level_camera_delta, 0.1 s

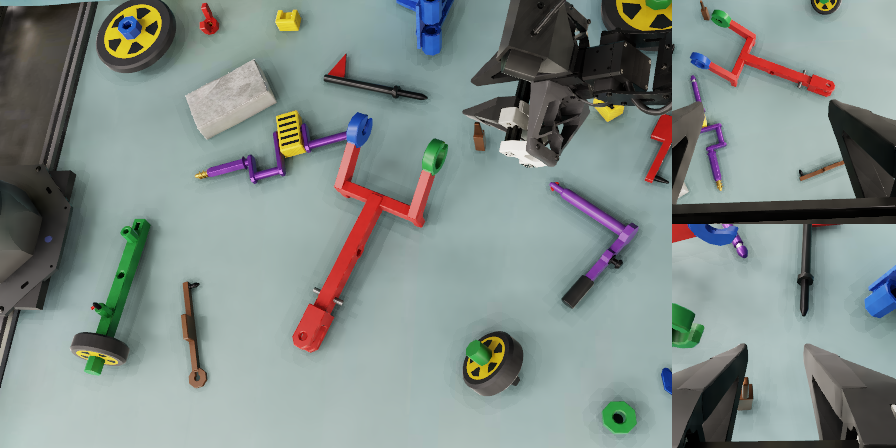R -18 619 383, -78 53 33, 31 -13 94, 30. L -384 314 283, 77 64 -8, -11 1 -99, 67. Camera 707, -25 89 37, 96 27 0

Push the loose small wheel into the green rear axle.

R521519488496499504499 L500500500
